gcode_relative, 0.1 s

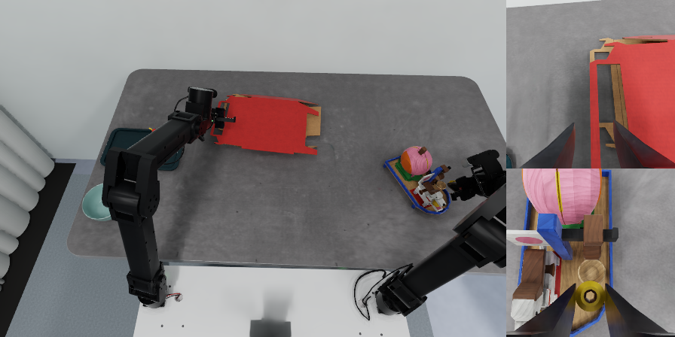R 299 -516 109, 51 21 -83, 38 -92 0, 21. L 528 189 127, 75 -8 -65, -11 -99 -1, 28. Camera -137 34 872, 53 2 -85, 3 -100 -1

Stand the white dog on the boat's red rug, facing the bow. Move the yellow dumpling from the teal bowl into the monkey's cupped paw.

T1 G91 G1 X0.2 Y-1.7 Z-2.0 A0.0 B0.2 C-0.1 S9.4
T2 G91 G1 X0.0 Y0.0 Z0.0 A0.0 B0.0 C0.0 S27.7
